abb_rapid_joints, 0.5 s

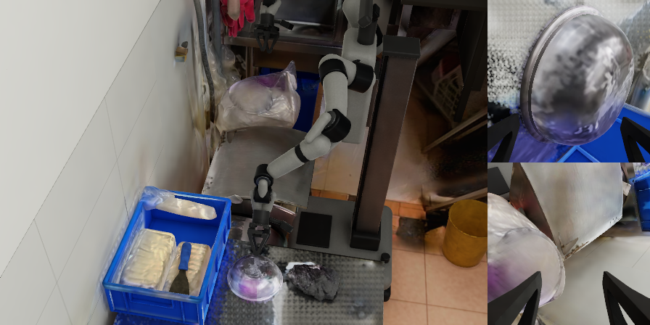R joints -61 77 -57 -102 7 -62 -57, 401 -163 307, -9 66 -75, 37 72 59, 53. L joints -22 86 -47 -92 -104 -47 -42, 298 638 50, -3 75 -66, -2 66 75, 90. Torso joints 600. Base. Camera 114 1875 1627, 13 -72 -69, -98 -18 0
T_ROB_R: MoveAbsJ [-61.0,76.5,-57.2,-102.3,7.2,-62.1,-56.8], vmax, fine, tool0;
T_ROB_R: g_MoveTo 53.2;
T_ROB_L: MoveAbsJ [-21.7,86.3,-47.1,-91.8,-104.1,-47.5,-42.2], vmax, fine, tool0;
T_ROB_L: g_MoveTo 89.7;
Set_torso [600.0];
Set_base [0.0,0.0,0.0];

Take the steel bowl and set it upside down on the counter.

T_ROB_R: g_MoveTo 54.5;
T_ROB_L: MoveAbsJ [-26.4,90.7,-50.9,-101.2,-95.4,-49.1,-50.1], vmax, fine, tool0;
T_ROB_L: g_MoveTo 90.0;
